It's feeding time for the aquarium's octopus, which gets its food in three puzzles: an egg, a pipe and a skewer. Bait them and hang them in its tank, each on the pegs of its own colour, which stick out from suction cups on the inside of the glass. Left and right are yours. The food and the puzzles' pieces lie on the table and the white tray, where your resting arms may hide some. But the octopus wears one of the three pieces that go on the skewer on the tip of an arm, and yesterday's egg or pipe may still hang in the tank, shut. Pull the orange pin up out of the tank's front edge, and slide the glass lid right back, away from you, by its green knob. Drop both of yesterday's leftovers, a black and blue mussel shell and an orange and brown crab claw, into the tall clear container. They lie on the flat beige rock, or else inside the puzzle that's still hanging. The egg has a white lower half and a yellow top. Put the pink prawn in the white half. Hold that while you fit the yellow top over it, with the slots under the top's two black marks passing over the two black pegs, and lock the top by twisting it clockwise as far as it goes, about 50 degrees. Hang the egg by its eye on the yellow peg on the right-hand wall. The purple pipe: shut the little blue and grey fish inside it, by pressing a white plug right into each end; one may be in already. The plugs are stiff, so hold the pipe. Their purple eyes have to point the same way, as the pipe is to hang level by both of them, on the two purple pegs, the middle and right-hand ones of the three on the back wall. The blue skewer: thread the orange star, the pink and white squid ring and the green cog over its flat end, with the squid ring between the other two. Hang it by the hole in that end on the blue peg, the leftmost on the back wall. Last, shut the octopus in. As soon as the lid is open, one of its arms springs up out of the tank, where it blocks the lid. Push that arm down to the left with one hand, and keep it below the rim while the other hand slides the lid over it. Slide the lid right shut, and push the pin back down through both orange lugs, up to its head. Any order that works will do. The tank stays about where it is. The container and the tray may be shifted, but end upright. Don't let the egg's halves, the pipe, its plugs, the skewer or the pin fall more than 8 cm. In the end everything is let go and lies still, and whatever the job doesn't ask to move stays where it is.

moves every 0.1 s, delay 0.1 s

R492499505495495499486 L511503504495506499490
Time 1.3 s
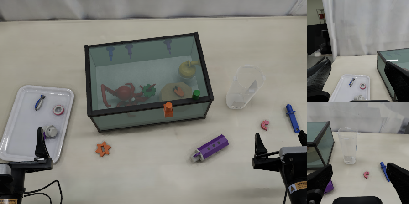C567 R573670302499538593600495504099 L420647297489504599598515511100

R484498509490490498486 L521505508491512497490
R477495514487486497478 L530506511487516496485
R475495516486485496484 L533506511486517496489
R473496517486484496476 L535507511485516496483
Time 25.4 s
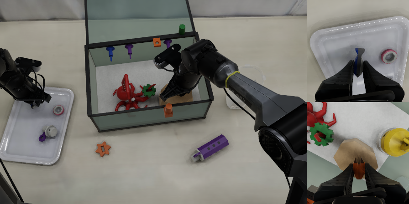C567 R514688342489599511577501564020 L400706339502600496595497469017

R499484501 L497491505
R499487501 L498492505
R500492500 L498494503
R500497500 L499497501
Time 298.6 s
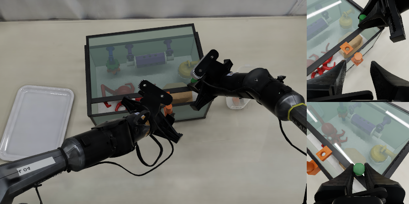C567 R522676341447574541561500579018 L502670318540575553579501439044

L508516513
L507512512
L506510511
L503505508
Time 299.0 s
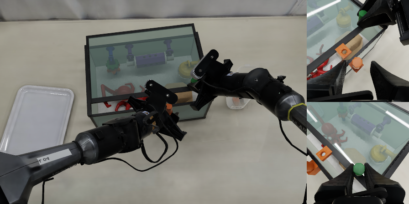C567 R522676341447574541561500579018 L505676321540575553579501439044

L501502505
L499500503
L499500503
L499500503501499500460
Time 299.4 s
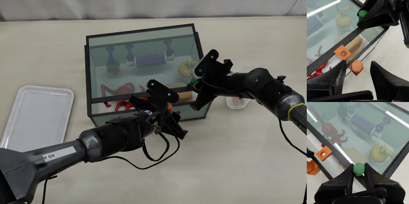C567 R522676341447574541561500579018 L506677322540575553579501439044

L499500503501499500460
L499500502501500500471
L499501500500500500485
L500500500500501500485
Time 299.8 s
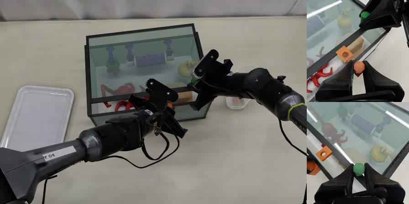C567 R522676341447574541561500579018 L506677323540574554580501440016

L500500500500501500485
hold
hold
L500486500
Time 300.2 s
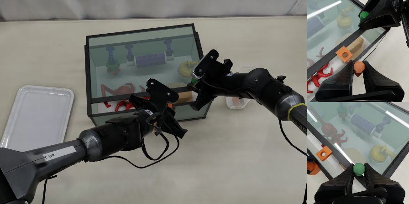C567 R522676341447574541561500579018 L506677323540574554579502439016

L500472500
L499461500
L499456499
L499465499
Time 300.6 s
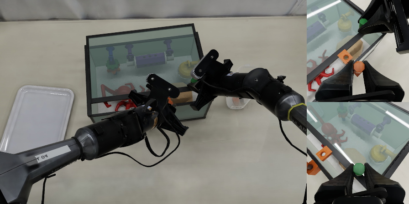C567 R522676341447574541561500579018 L506670323540575553579501439016

L499479499
L497491498
R500500493 L497496498
R501500486 L497495498
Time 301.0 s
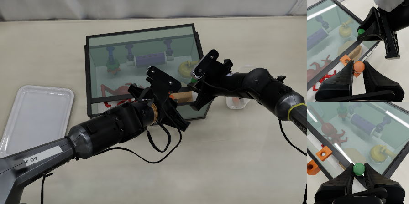C567 R522676341447574541561500579018 L506664323541574553579501438016

R501500483 L497495498
R501500484 L498495498
R501500487 L498496499
R500500492 L499497500
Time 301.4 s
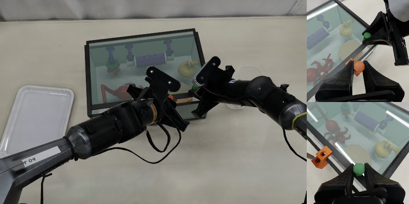C567 R522676335447574541561500579018 L506664323540575553579501439016

R500500493 L500498500
R500500493
R500500492
R500500491
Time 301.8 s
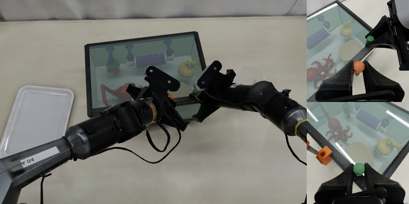C567 R523676333447574541561500579018 L506663323540574553579501439016

R500500493
R500500496
R500500497
R500500497
